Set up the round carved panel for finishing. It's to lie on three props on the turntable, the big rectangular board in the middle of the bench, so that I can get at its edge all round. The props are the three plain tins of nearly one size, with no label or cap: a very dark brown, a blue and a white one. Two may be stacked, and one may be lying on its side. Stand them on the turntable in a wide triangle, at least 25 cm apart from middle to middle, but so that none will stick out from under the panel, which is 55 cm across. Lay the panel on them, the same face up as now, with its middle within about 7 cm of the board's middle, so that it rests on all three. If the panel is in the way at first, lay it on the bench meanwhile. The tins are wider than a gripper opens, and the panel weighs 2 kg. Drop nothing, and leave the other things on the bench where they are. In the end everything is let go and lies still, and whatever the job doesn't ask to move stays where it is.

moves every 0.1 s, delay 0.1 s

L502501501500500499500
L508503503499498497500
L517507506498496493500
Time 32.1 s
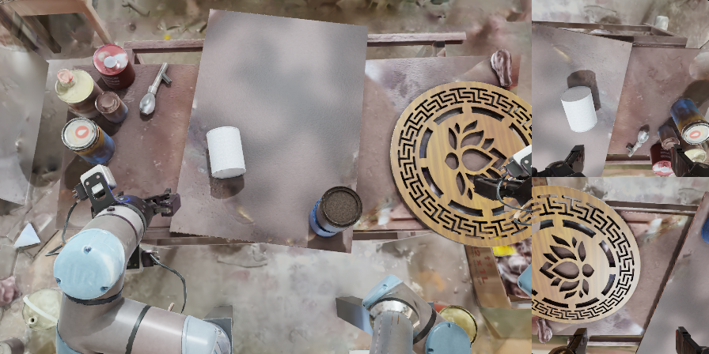C575 R631692303498588547400502493087 L448693292496587549400500493088

L528512510496494488500
L540516513494492483500
L551521516491489478500
L562524517488486474500
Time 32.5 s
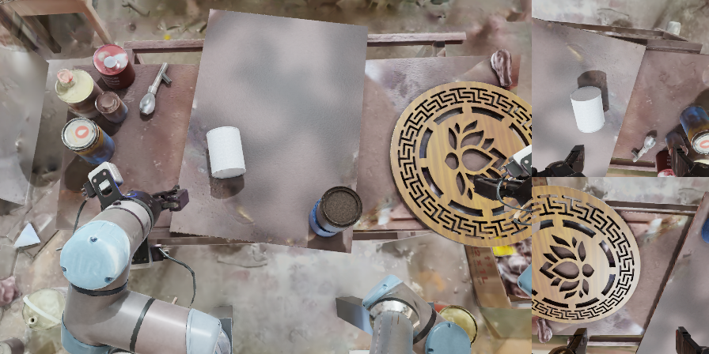C575 R631692303498588547400502493087 L455696295503589545401510488088

L572526518485483470500
L580527517482481468500
L586527516478479467500
L590527513474477466500
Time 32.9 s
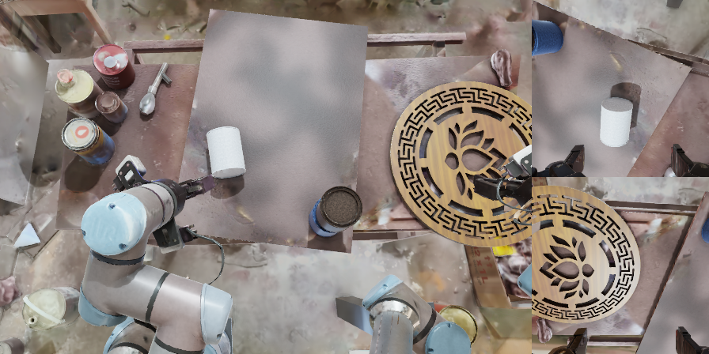C575 R631692303498588547400502493087 L472703299520591535409531471088

L593527510471476466500
L594525507468475467500
L594523504465474469500
L592520501462475471500
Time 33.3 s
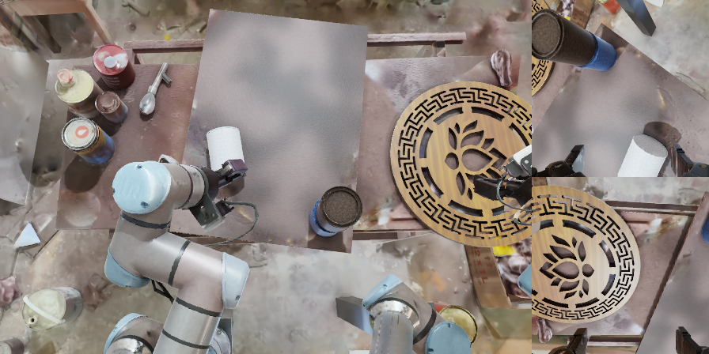C575 R631692303498588547400502493087 L495710301540590519429544445088

L589518498461475474500
L584515496460477477500
L578513494460479480500
L571510493461481482500
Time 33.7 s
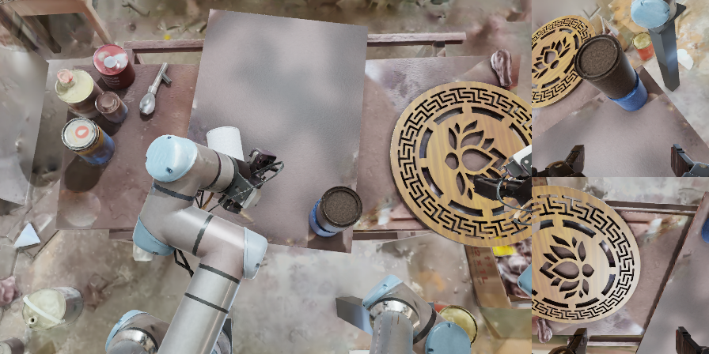C575 R631692303498588547400502493087 L516714300557582500451534420088

L563508493464483485500
L555506493467485488500
L546504494471488490500
L537502495476490493500
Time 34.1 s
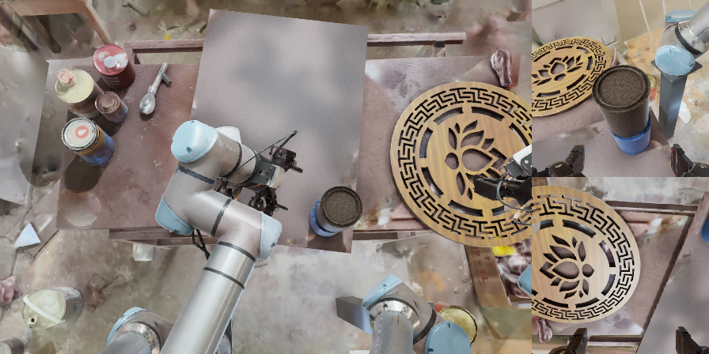C575 R631692303498588547400502493087 L530716298567573486466513407088

L527501497483493495500
L517500498489496497500
L510500499494498498500
L506500500497499499500
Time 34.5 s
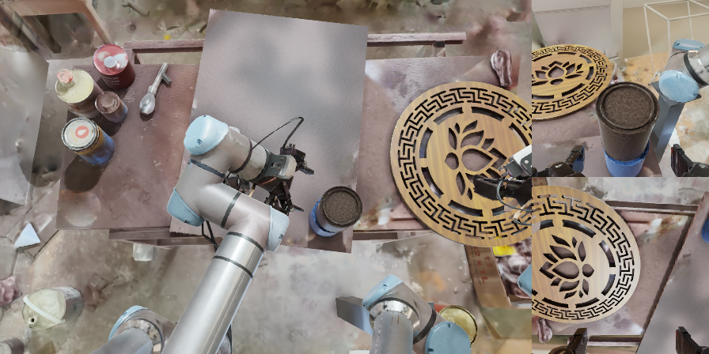C575 R631692303498588547400502493087 L536717297571568480472502404088

L503500500
L502499500
hold
R499501500
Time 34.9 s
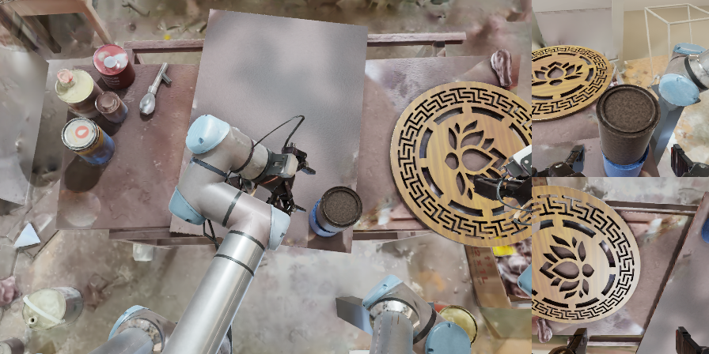C575 R631692303498588547400502493087 L537717297571567479472500404088

R496503500500502503500
R492506499499505506500
R487509498498508510500
R481513497497512515500
R475517496496516519500
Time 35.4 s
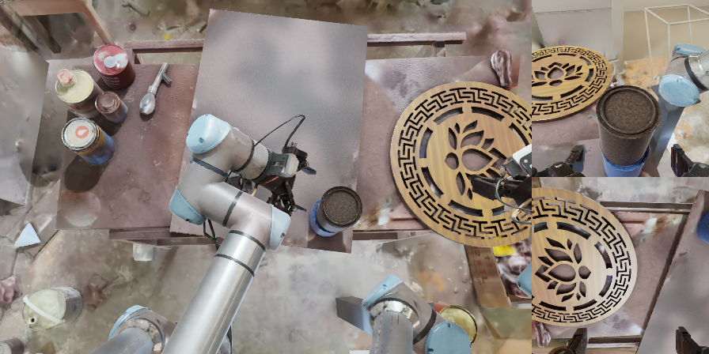C575 R629693303496588546400496498087 L537716297571567479472500404088

R470520495494520523500
R465522494492523526500
R461524493490526529500
R457525492488528531500
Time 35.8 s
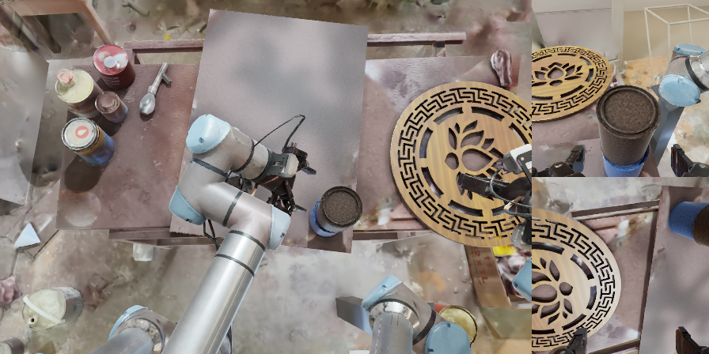C575 R623697302487589544403480513087 L537716297571567479472500404088

R454526490486531533500
R451526488484532534500
R450525487481534535500
R448524485479535536500
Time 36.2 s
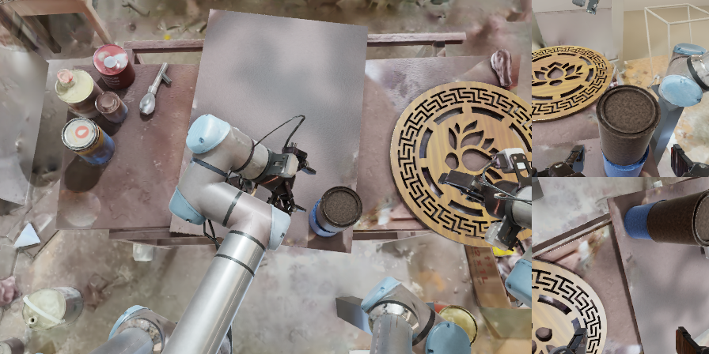C575 R610704300472588539421456542087 L537716297571567479472500404088

R448523484476536536500
R448522484474536536500
R449520483472536535500
R450518483471535533500
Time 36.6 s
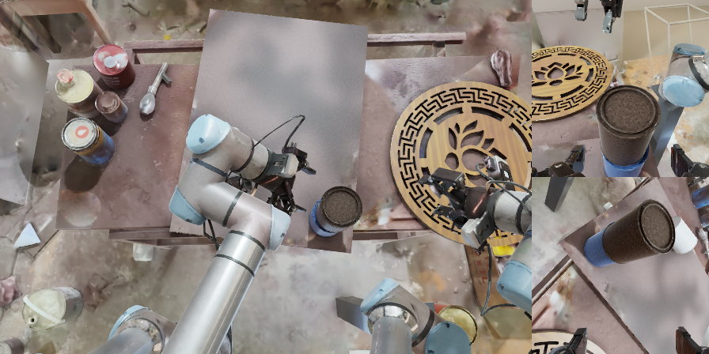C575 R598710296456584533453448571087 L537716297571567479472500404088

R452515483470534532500
R455513483469533530500
R458511483469531528500
R461510484470529526500
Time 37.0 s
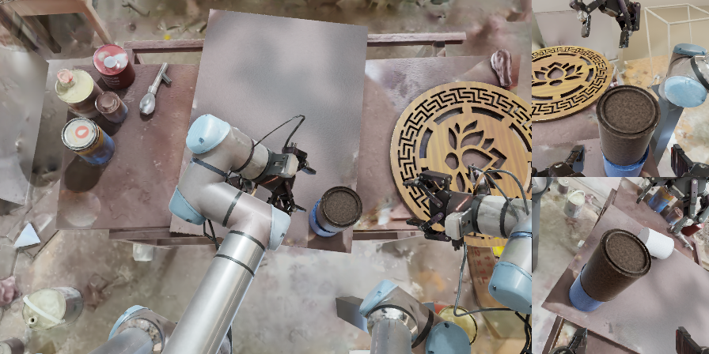C575 R588713293444578528485458589087 L537716297571567479472500404088

R464508485471526524500
R468507487473523521500
R472505488476520518500
R477504490479517515500
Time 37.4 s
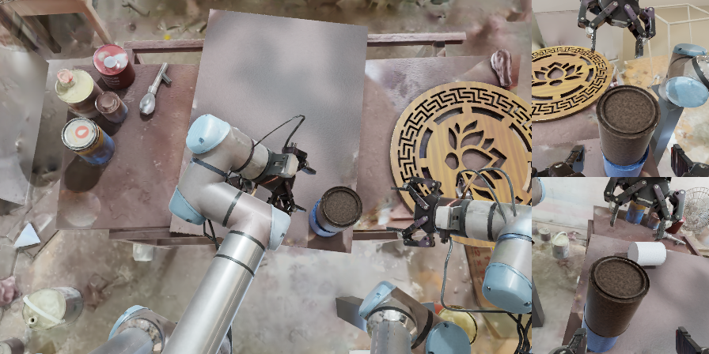C575 R579716289435572523513480597087 L537716297571567479472500404088

R482503492483513512500
R487502494488509509500
R492501496492506506500
R495501498496503503500
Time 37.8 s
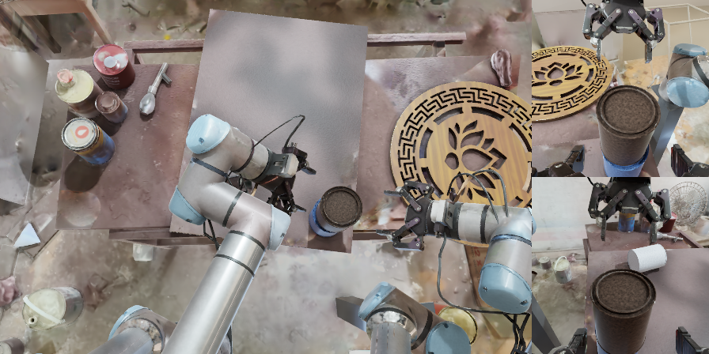C575 R574716287429568521526498597087 L537716297571567479472500404088

R497500499498502502500
hold
hold
hold
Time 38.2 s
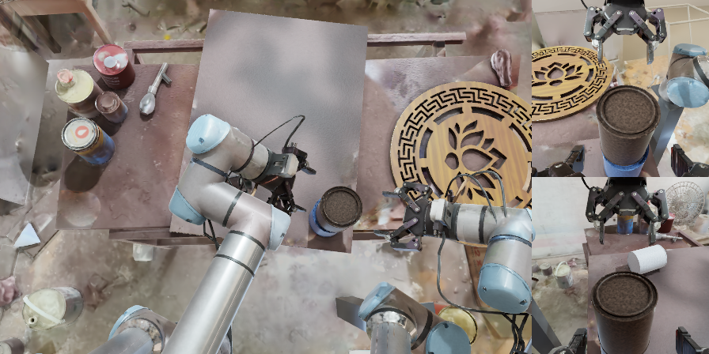C575 R574716287428567521528500596087 L537716297571567479472500404088

hold
hold
hold
R500505499500500500462 L503506499500500500462
R499510499500500500462 L506511497500500500462
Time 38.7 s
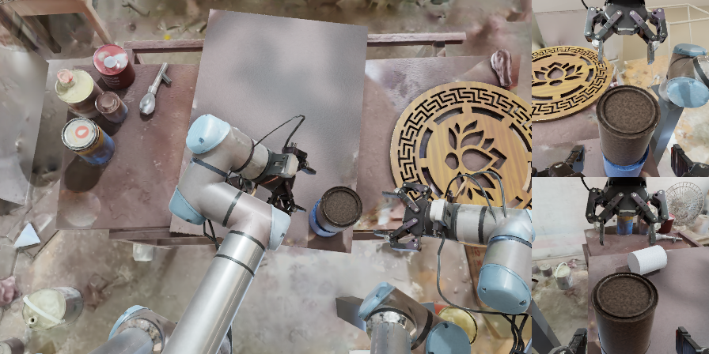C575 R573716287428567521528500596087 L537716297571567479472500404088

R499515498500500500462 L508515496500500500462
R498518498 L511519494
R498517498500500499473 L510518494500500500470
R497518499500500499488 L509519495500500500485
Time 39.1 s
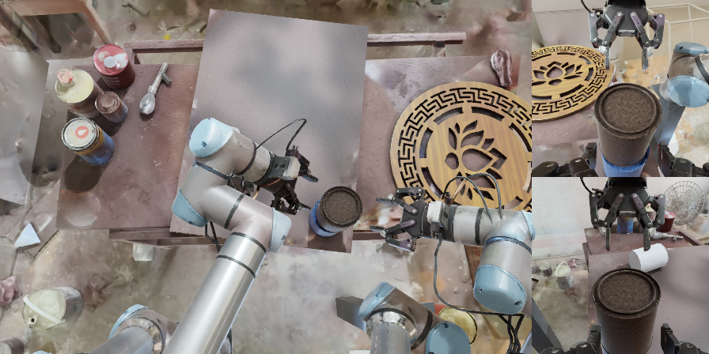C575 R573720286428567521528500596049 L539720296571567480473500404051

R496519500 L508520496
R496520500 L507520497
R495520501 L506520498
R495518501 L506519498
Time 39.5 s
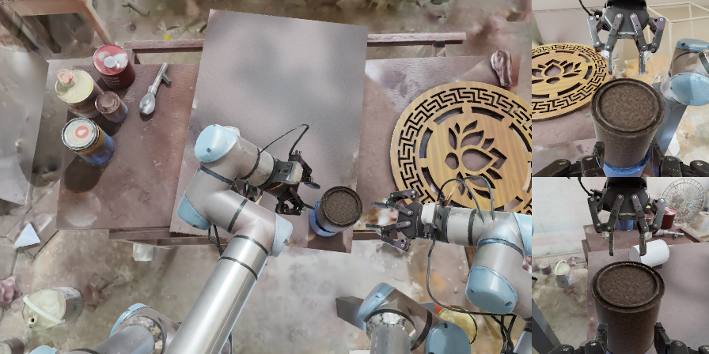C575 R572724286429567521528500596050 L540724295572567480473500404050

R495517501 L505518498
R496515501 L505516499
R496514501 L504514499
R497512501 L504513499
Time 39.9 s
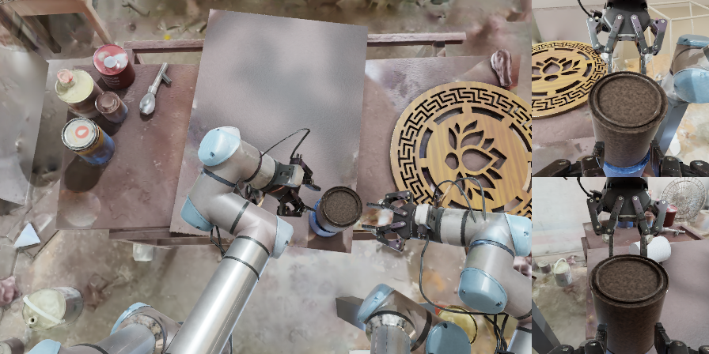C575 R571728286429567521528500596050 L541728295572567480473500404050

R497511501 L504512499
R497510501 L504511499
R497510501 L504510499
R497509501 L503509499
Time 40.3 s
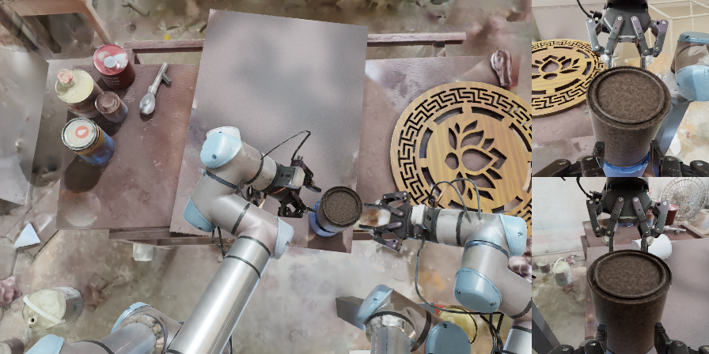C575 R571731287429567521528500596050 L542731295572567480473500404050

R498508501 L503508499
R498507500 L502507499
R498506500 L503506499
R498505501 L503506499
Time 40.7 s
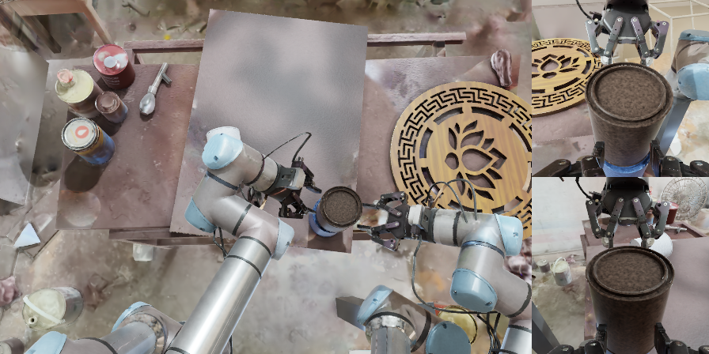C575 R570733287429567521528500596050 L543732295572567480473500404050

R497504501 L503505499
R497504501 L503505499
R497504501 L503504499
R497504501 L503504499
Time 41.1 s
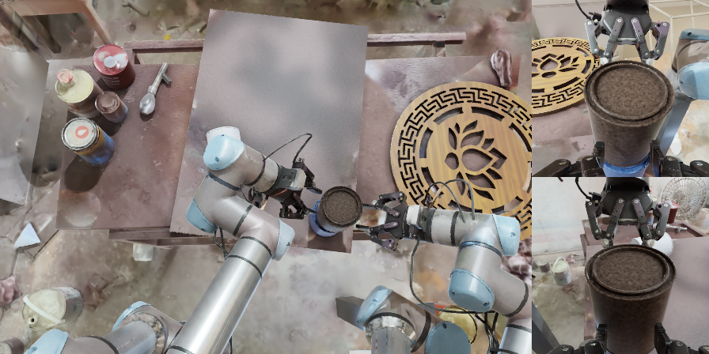C575 R569734287429567521528500596050 L543733295572567480473500404050

R497503501 L503504499
R498503501 L503504499
R498502501 L503503499
R497502501 L504503499
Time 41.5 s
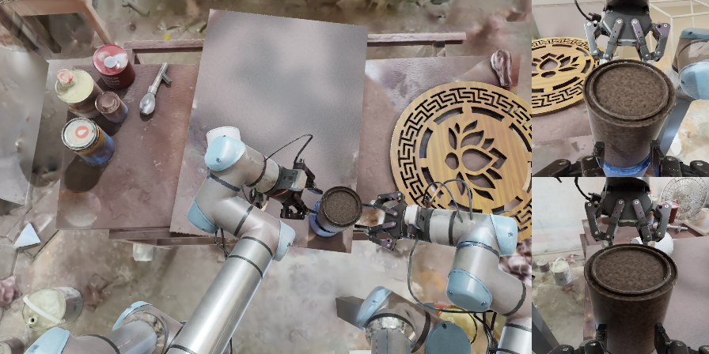C575 R569734287429567521528500596050 L544734294572567480473500404050

R497502501 L504502499
R496501501 L505502499
R496501501 L505502499
R497501501 L504502499
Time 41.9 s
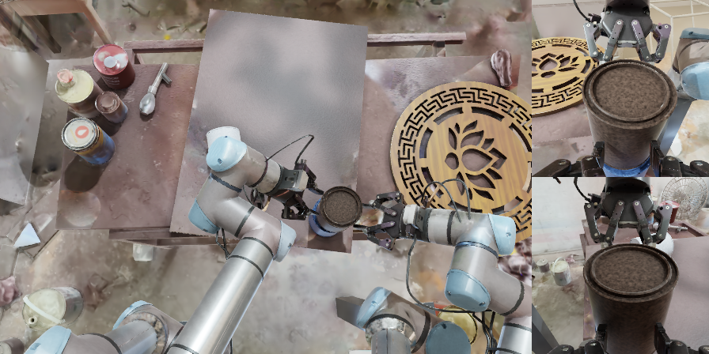C575 R568735287429567521528500596050 L545734294572567480473500404050

R498501500 L503502499
L502501499
L502501499
L502501499
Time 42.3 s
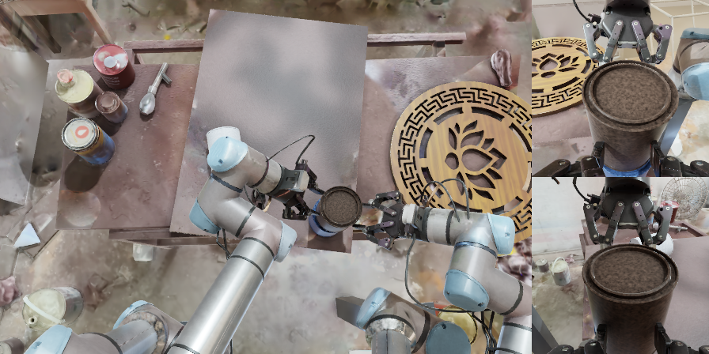C575 R568735288429567521528500596051 L545735294572567480473500404050

L501501499
L501501499
L501501499
L501501499
R498501499 L502501499
R498501500 L502501499
R498497500 L502497499
R498493499 L502493499
R498486500 L502486499
R498479501 L502479501
R498477504 L502476503
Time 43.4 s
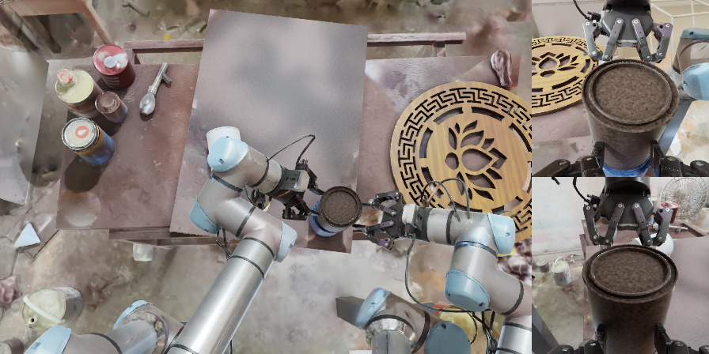C575 R568733288429567521528500596051 L545733294571567480473500404050

R497478507 L501477506
R494474519500498501500 L498473518500499499500
R492471531 L496469529
R489466542500497501500 L493464540500498499500
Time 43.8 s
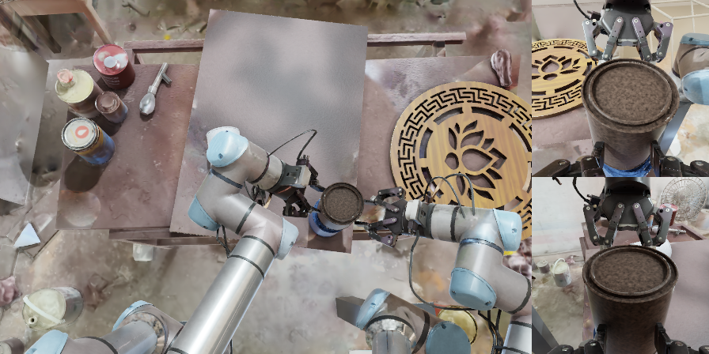C575 R567728289429567521528500596051 L544729296571567480473499404050

R488464549500497501500 L492462546
R487463553500496501500 L491461550500497500500
R486462555500496500500 L490460552
R486462555500496500500 L490460553501497500500
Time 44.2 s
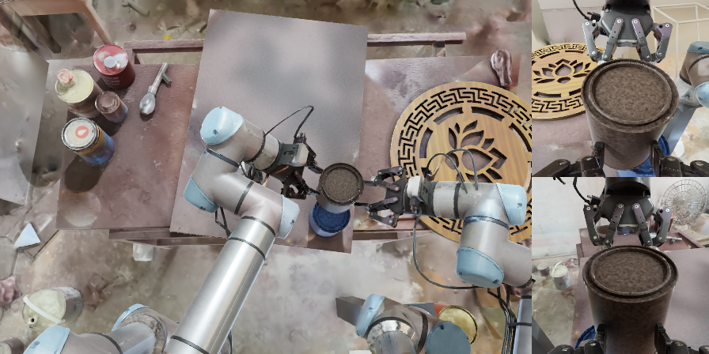C575 R565719302428567518525500597051 L542719308572567481475499403050

R486462556500496500500 L490460553
R486462556500497500500 L490460553501497499500
R486462556500497501500 L490460553
R486462556501497501500 L490460553500497499500
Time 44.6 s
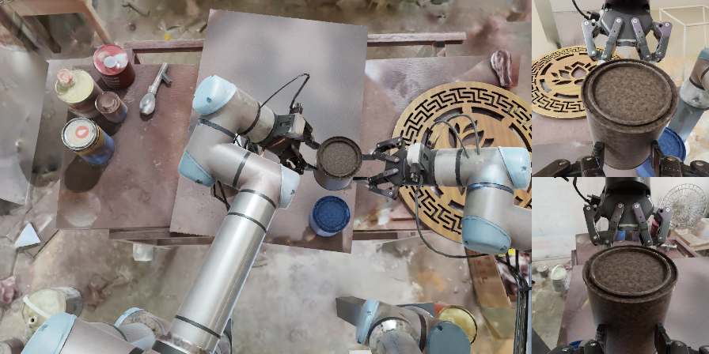C575 R562710315428567516523501597051 L539710320572568484478500402050

R486461556501496501500 L490460553
R486463553501496501500 L490462551500497499500
R487465550500497500500 L491464548
R489473538 L494472536
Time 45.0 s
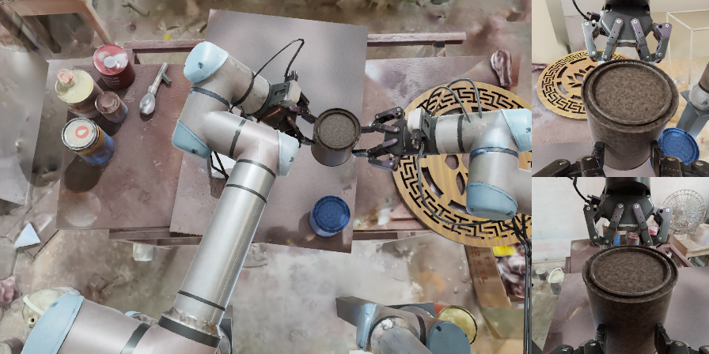C575 R560701329427567515520500598051 L537701333573567485480500402050

R491481526 L496480525
R494489515 L499488515
R496494508 L500493508
R497497504 L502496504
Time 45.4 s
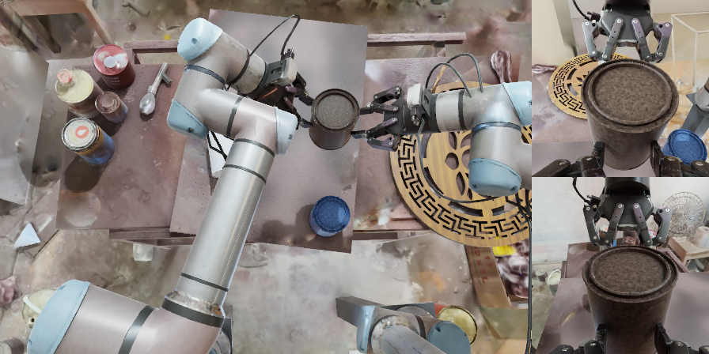C575 R559697335427567514520500598051 L535697339573567486481500402050

R497498502 L502497502
R497499501 L502497501
R497499500 L502498500
R498499500 L502498500
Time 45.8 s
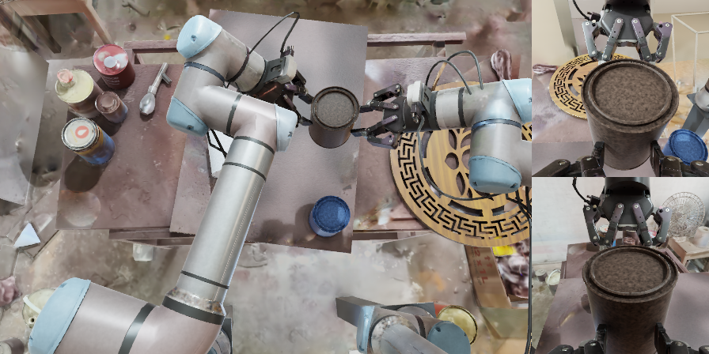C575 R558697335427567514520501598051 L535697339573567486481500402050

R498499500 L503498500
R497503505500498501500 L502501504
R496506510 L501505509500499500500
R495510514 L500508513
R494512517501498500500 L499511516
R493513518 L498512517500498500500
R493513519501498500500 L498513518
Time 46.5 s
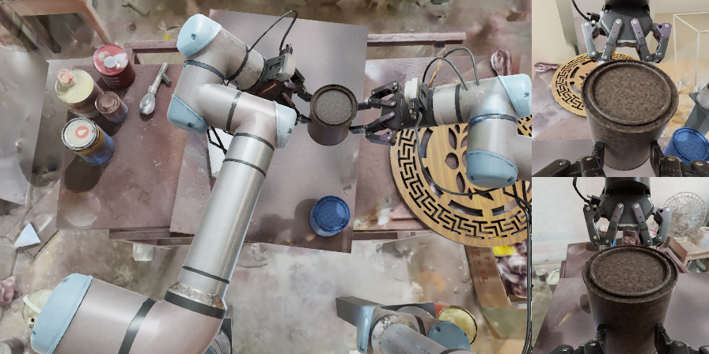C575 R558699339427567513518500598051 L534699342573567487482499402050

R494510515 L499510514
R494510515 L499510514
R494511515500498501500 L499510514500499499500
R494512517 L499511516
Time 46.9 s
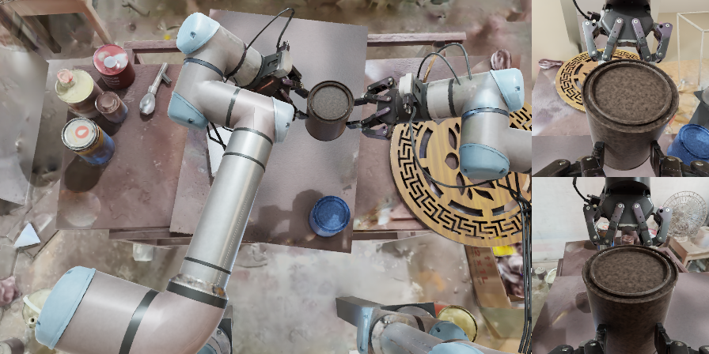C575 R557702342427567513517500599051 L534702346573567488484499401050

R494513518500497501500 L499512517501498499500
R494513519 L499512518
R493514520 L499513518
R494510515 L499510514
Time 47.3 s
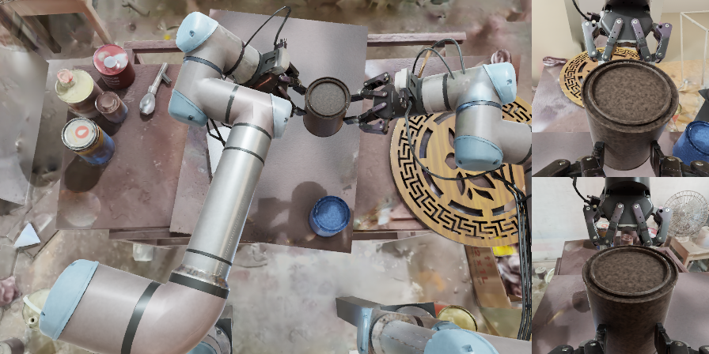C575 R556705346427567512516500599051 L533705349573567489485500401050

R494510515500498500500 L499510514
R494510515 L499510514500499500500
R494512517500498500500 L499511516
R493513518 L499512517500498500500
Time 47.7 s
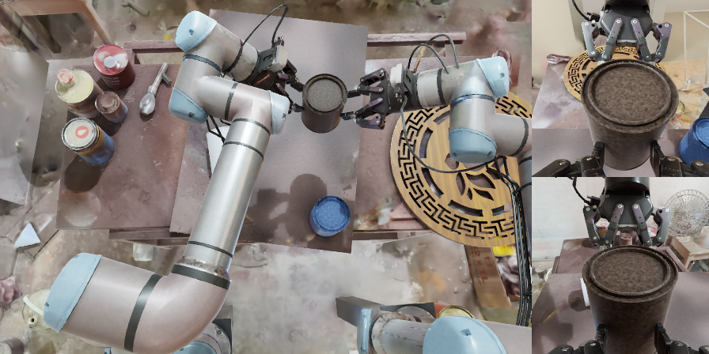C575 R556708350426567511515501599051 L532708353573567490486500401050

R493514519501497500500 L499513518
R493514520 L499513518
R494511515 L500509514
R494511515 L500509514500499499500
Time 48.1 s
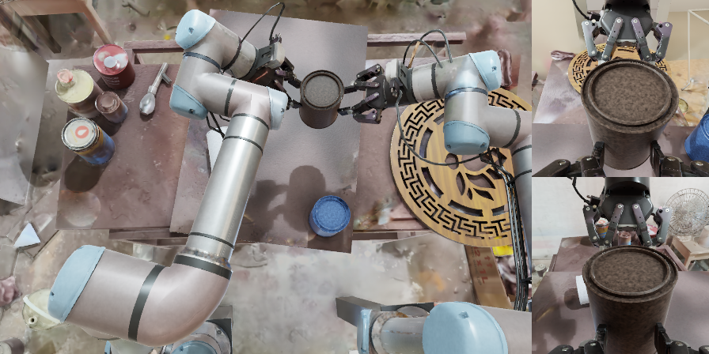C575 R555711354426567510513500599051 L531712357573567491488500401050

R494511515500498500500 L500510515
R493512517 L499511516500498499500
R493513518500498500500 L499512517
R493514519 L499513518
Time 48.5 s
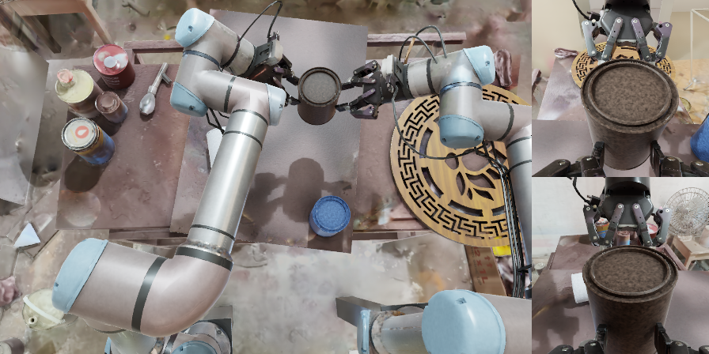C575 R554714358426567509512500599051 L530715361574567491489499401050

R493514519500497501500 L499513518
R494511515 L500509514
R494511515 L500509514500499500500
R494511515 L499510514
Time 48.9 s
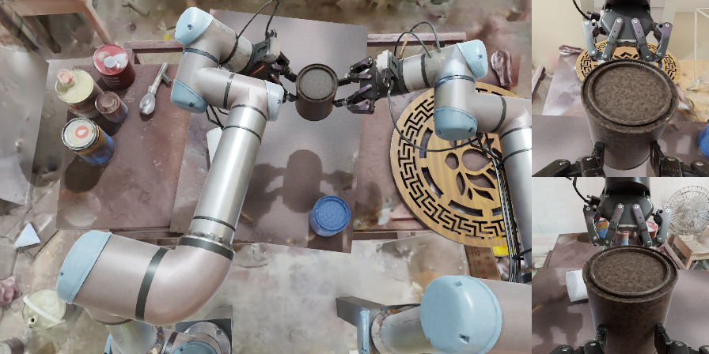C575 R553717362426567508511500599051 L530718364574567492490499401050

R493512516500498500500 L499511516501498500500
R493513518 L499512517
R493514519500497500500 L499513518
R493514519 L499513518500498499500
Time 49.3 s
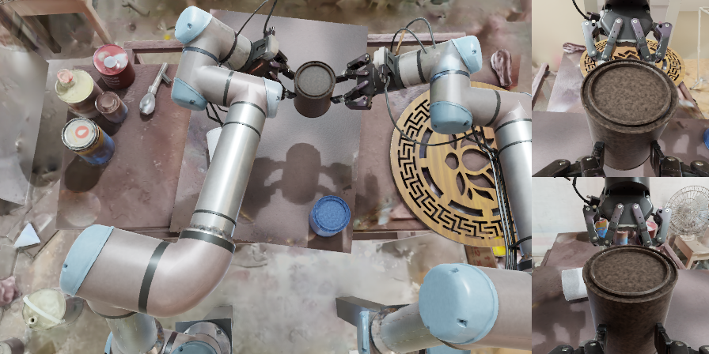C575 R553720366426567507510501600051 L529721368574567493491500400050

R493511515 L500510514
R493511515 L499510514
R493512515 L499510515
R493513517501498500500 L499511516500499500500
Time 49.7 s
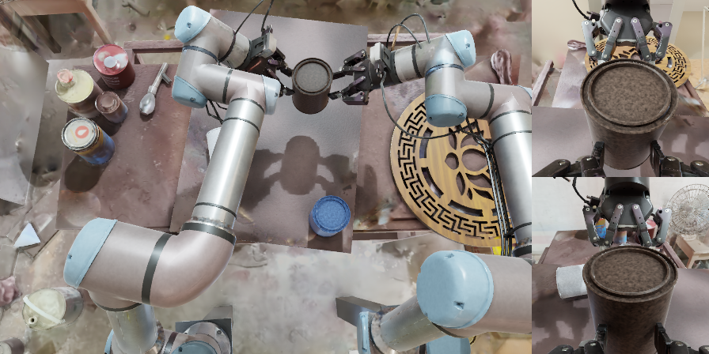C575 R552723370426567505508501600051 L528724372574567494493499400050

R493514518 L499512517
R493514519500497500500 L499513518501499500500
R493515519 L499513518
R493515519 L499514518501498500500
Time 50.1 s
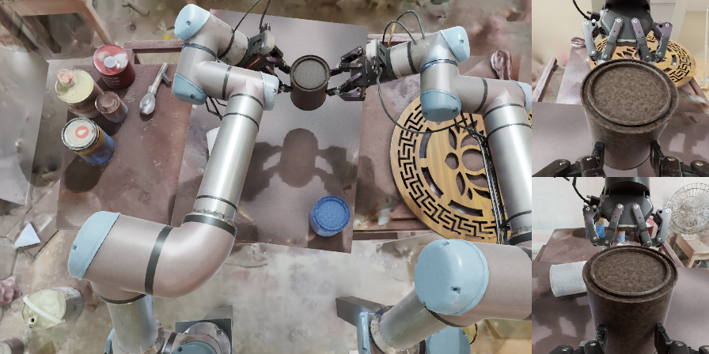C575 R551727375426567505507500600050 L527727376574567495494499400050

R493515519500497500500 L499514518
R493515519 L499514519
R492515519 L499513519500498499500
R492515519500498501500 L499513519
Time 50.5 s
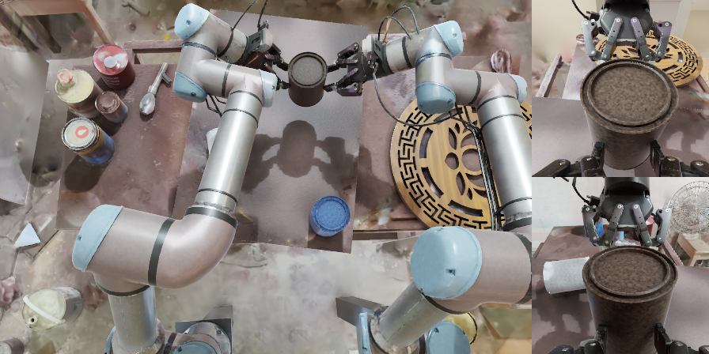C575 R550731380426567503505501600050 L526731380574567497496500400050

R492515519500498501500 L499514519
R493512515 L500510514
R493512515500498501500 L500510514500499499500
R493512515 L500510514
